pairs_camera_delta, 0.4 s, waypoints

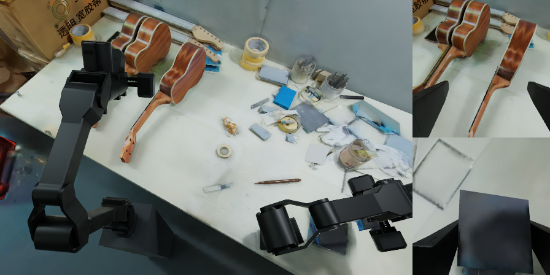R 464 219 693, 39 39 84, 16 87 -47, 63. L -225 -167 698, 4 -38 92, 100 9 -1, 86. Camera 828, 2 -47 -88

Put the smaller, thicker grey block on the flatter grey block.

R: position x=-63 y=+42 z=+25 rotation rx=-0.3 ry=+0.9 rz=+0.7 grip=-7 | L: position x=+0 y=+0 z=+0
